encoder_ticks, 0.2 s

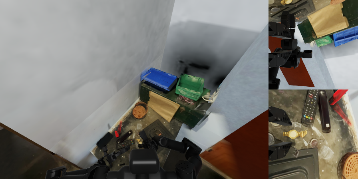R joints -42 -45 60 -135 -125 44 -83, 316 -46 66, 36 22 -91, 51 -86 -1, 50. L joints 22 86 -44 -138 102 -23 -42, 242 83 195, 41 -89 19, -42 0 91, 36. Camera -61 54 1200, 70 -2 -71, -2 -100 1
1572,1537,2734,513,628,2551,1104,50,2300,3022,1552,475,3212,1784,1570,36

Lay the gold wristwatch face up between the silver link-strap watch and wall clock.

1526,1510,2749,466,577,2520,1079,50,2300,3022,1552,475,3212,1784,1570,36
